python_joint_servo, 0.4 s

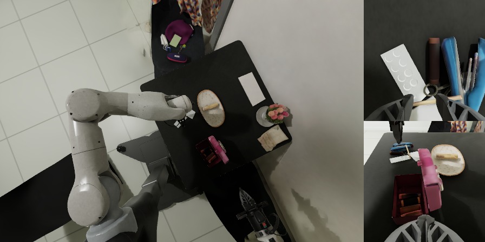R joints -52 -53 65 -80 14 16 84, 455 -98 206, 0 87 -50, 100 0 0, 0. L joints -7 -12 28 -101 48 -59 -40, 351 363 82, 0 -1 -100, 5 100 -1, 23. Camera 316 275 940, 4 6 -100, 91 -42 1
right.servo_j([-0.910, -0.924, 1.134, -1.389, 0.248, 0.287, 1.469])
right.gripper.move(0.000)
left.servo_j([-0.118, -0.218, 0.496, -1.762, 0.841, -1.037, -0.704])
left.gripper.move(0.023)

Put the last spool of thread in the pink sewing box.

left.servo_j([-0.289, -0.228, 0.693, -1.742, 0.907, -1.037, -0.597])
left.gripper.move(0.022)
